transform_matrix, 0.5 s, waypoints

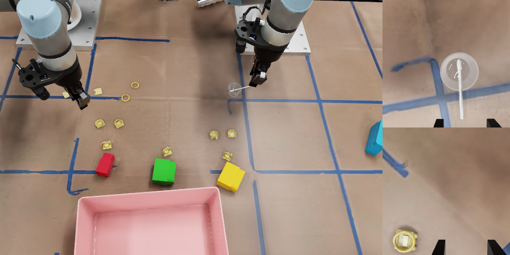R 365 -244 58, 0 0 -100, -74 -67 0, 36. L 294 255 85, -1 -8 -100, -98 19 0, 36. Camera 866 16 804, -49 6 -87, 2 100 6
right matrix: 0.673 -0.739 -0.001 0.365 -0.739 -0.673 0.001 -0.244 -0.001 0.000 -1.000 0.058; gripper: 0.036
left matrix: -0.187 -0.982 -0.012 0.294 -0.979 0.188 -0.076 0.255 0.077 -0.002 -0.997 0.085; gripper: 0.036

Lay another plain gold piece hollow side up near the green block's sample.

right matrix: 0.508 -0.861 -0.001 0.296 -0.861 -0.508 0.001 -0.295 -0.001 0.000 -1.000 0.035
